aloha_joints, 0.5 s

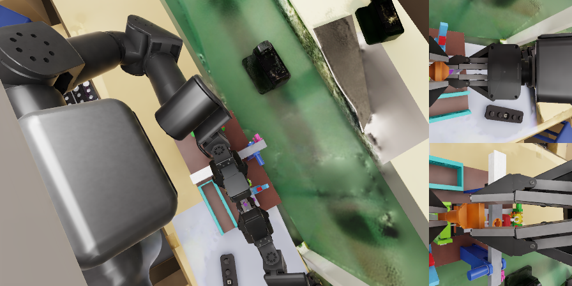R joints -37 -81 82 -130 -29 10 22, 252 -136 194, 10 73 -67, 99 -7 8, 9. L joints -40 26 -66 -139 30 79 -20, 248 -101 261, 3 -64 -77, -99 6 -9, 23. Camera 192 -67 973, 8 16 -98, 88 -48 0
[-0.690, 0.445, -1.149, -2.424, 0.517, 1.387, -0.341, 0.22, -0.646, -1.408, 1.436, -2.273, -0.512, 0.169, 0.384, 0.08]

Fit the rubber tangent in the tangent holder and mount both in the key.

[-0.691, 0.445, -1.149, -2.424, 0.517, 1.386, -0.341, 0.10, -0.656, -1.413, 1.428, -2.299, -0.519, 0.179, 0.386, 0.00]
